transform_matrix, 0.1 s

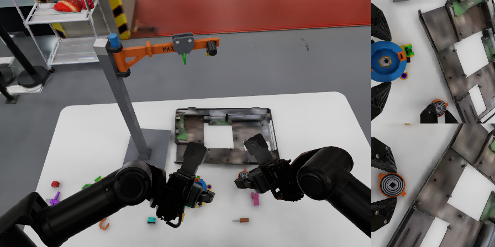R 487 -158 16, 41 23 -88, 49 -87 -1, 43. L 432 6 74, 41 -20 -89, -44 -90 0, 68. Camera 144 -2 845, 56 5 -82, 1 -100 -5
right matrix: 0.771 0.490 0.406 0.487 0.431 -0.872 0.234 -0.158 0.469 -0.005 -0.883 0.016; gripper: 0.043
left matrix: 0.800 -0.441 0.406 0.432 -0.392 -0.897 -0.203 0.006 0.454 0.003 -0.891 0.074; gripper: 0.068

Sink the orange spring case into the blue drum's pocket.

right matrix: 0.771 0.490 0.407 0.487 0.435 -0.872 0.226 -0.158 0.466 0.003 -0.885 0.016; gripper: 0.000
left matrix: 0.799 -0.442 0.407 0.432 -0.393 -0.897 -0.203 0.006 0.455 0.002 -0.891 0.074; gripper: 0.027
